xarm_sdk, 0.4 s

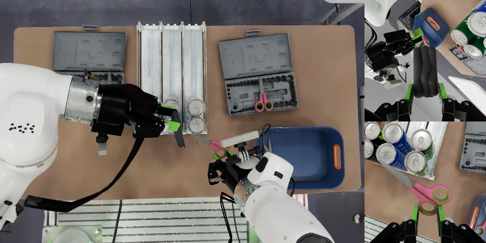R 375 -124 199, 33 20 -92, 27 -96 -11, 34. L 473 8 302, -17 -91 -38, 69 16 -71, 43. Camera 442 1 856, 5 -3 -100, -1 -100 3
right.set_servo_cartesian([374.7, -124.0, 198.5, -173.3, -21.6, 13.0])
right.set_gripper_position(340)
left.set_servo_cartesian([473.4, 8.1, 301.9, -118.0, 37.0, 151.5])
left.set_gripper_position(435)

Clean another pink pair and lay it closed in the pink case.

right.set_servo_cartesian([441.2, -179.1, 155.2, -172.2, -6.4, -18.9])
right.set_gripper_position(3)
left.set_servo_cartesian([449.8, 34.4, 325.2, -167.4, 65.0, 94.4])
left.set_gripper_position(25)
